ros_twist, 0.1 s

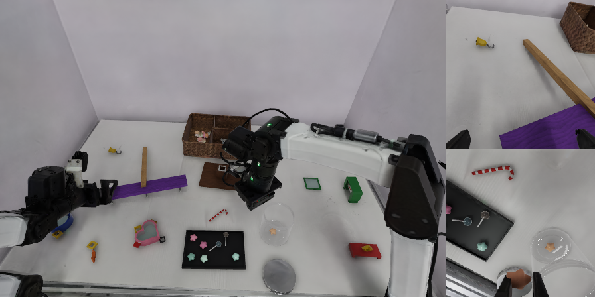R 239 -95 134, 3 6 -100, 58 -81 -3, 16. L 322 355 104, 87 -15 -47, -10 -98 15, 93. Camera -163 -11 691, 75 0 -67, 2 -100 2

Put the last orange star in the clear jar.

right_twist: {linear: {x: 0.006, y: -0.058, z: 0.014}, angular: {x: 0.02, y: -0.04, z: 0.04}}
right_gripper: {position: 0.012}
left_twist: {linear: {x: 0.000, y: 0.000, z: 0.000}, angular: {x: 0.00, y: 0.00, z: 0.00}}
left_gripper: {position: 0.093}
